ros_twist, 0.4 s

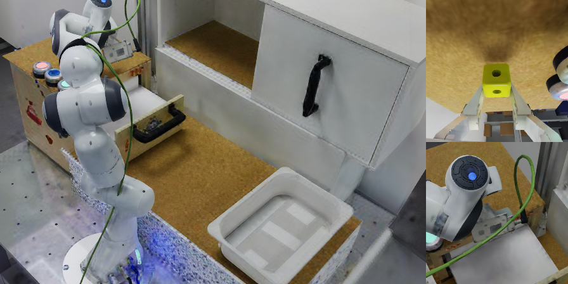R 297 512 283, 8 49 -87, -98 18 0, 34. Camera -614 -856 1267, 59 47 -66, 66 -75 6

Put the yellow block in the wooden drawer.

twist: {linear: {x: 0.030, y: -0.147, z: -0.006}, angular: {x: 0.00, y: 0.00, z: 0.07}}
gripper: {position: 0.000}
